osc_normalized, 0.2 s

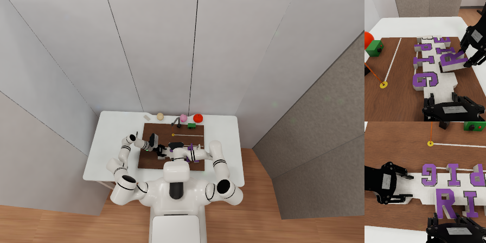R 277 12 83, 23 4 -97, 7 -100 -3, 42. L 347 111 57, 3 -65 -76, -100 -4 -1, 44. Camera -140 -18 1452, 48 0 -88, 3 -100 1

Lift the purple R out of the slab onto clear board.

[0.002, 0.002, 0.028, 0.000, 0.000, 0.000, 0.04, 0.000, 0.000, 0.000, 0.000, 0.000, 0.000, -0.42]
